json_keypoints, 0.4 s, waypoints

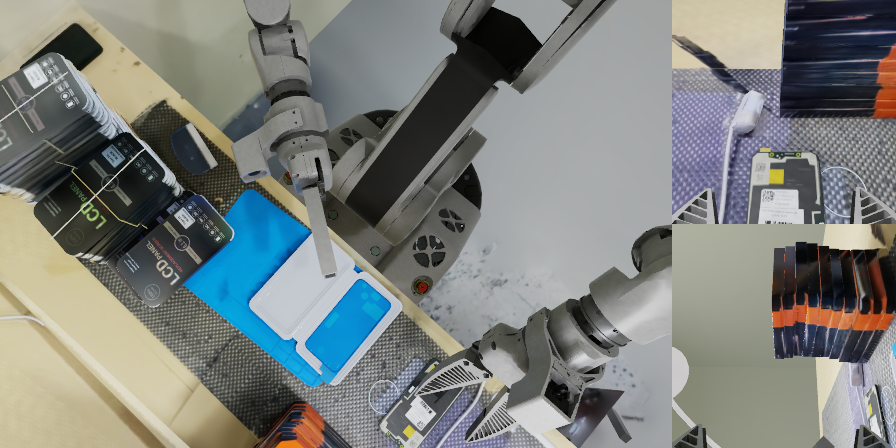R 298 45 147, 58 81 0, 1 0 -100, 87. L 336 302 95, 71 -1 -70, -1 -100 0, 80. Base. Camera 318 76 702, -13 -11 -99, -66 75 0
{"right": {"points": [228.4, -53.1, 145.9, 297.7, 44.6, 199.9, 298.2, 44.8, 93.1]}, "left": {"points": [250.5, 302.4, 179.1, 335.8, 251.4, 95.3, 336.6, 351.6, 95.0]}, "base": [0.0, 0.0, 0.000]}

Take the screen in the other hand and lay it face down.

{"right": {"points": [229.5, -52.7, 146.0, 298.4, 45.2, 200.8, 298.9, 45.6, 92.4]}, "left": {"points": [242.2, 300.5, 181.5, 326.8, 248.1, 97.1, 328.3, 350.4, 97.2]}}
